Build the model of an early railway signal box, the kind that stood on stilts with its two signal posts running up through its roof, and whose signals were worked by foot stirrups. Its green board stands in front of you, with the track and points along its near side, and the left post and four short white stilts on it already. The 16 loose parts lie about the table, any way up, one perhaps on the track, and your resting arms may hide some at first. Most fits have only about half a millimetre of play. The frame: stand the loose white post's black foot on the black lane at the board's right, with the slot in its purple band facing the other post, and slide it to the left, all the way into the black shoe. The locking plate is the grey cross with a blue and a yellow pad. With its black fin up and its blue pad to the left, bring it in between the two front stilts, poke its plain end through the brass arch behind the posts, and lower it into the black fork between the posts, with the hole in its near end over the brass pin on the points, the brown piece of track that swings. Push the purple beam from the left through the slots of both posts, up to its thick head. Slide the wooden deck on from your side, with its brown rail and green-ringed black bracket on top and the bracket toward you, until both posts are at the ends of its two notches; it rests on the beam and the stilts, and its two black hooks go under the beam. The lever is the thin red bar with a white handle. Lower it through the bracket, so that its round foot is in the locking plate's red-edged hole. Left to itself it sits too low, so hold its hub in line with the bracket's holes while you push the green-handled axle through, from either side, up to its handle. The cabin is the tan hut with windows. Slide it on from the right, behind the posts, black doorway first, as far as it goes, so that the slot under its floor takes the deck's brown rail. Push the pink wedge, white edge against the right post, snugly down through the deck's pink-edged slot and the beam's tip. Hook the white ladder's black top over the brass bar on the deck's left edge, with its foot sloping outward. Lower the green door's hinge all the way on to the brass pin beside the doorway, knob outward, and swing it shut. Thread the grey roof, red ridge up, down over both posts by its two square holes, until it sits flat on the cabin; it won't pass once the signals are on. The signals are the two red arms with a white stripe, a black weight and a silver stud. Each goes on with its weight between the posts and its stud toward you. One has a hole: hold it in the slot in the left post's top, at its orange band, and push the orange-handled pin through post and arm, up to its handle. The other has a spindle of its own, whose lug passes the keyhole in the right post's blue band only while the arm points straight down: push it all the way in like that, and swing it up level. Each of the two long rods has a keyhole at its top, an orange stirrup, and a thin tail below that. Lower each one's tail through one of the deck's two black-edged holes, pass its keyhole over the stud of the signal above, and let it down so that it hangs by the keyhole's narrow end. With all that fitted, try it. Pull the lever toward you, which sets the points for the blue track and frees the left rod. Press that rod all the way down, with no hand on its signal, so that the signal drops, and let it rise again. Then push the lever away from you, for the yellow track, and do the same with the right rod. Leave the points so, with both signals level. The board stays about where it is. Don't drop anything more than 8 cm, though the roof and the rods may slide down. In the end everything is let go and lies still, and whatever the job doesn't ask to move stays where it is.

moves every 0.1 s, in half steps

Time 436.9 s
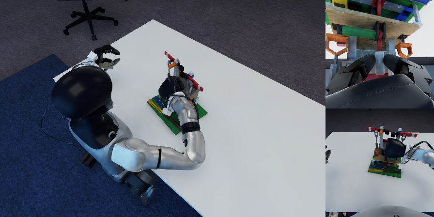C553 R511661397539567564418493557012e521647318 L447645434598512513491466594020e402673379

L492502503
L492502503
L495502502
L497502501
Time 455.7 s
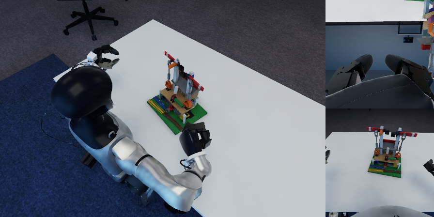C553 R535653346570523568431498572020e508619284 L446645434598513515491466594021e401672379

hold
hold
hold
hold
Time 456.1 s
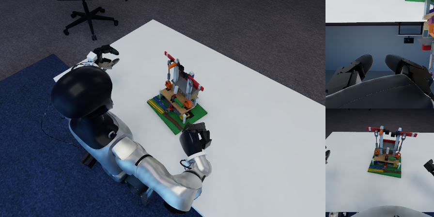C553 R535653345570523568431498572020e508619284 L446645434598513515491466594021e401672379

hold
hold
hold
hold
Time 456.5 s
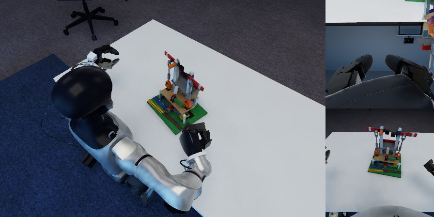C553 R535653345570524568431498572020e508619284 L446645434598513515491466594021e401672379

hold
hold
hold
hold
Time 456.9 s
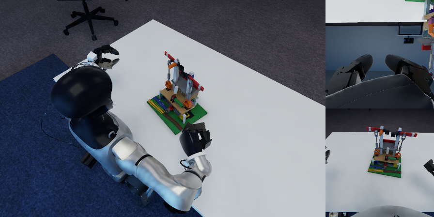C553 R535653345570524568431498572020e508619284 L446645434598513515491466594021e401672379

done
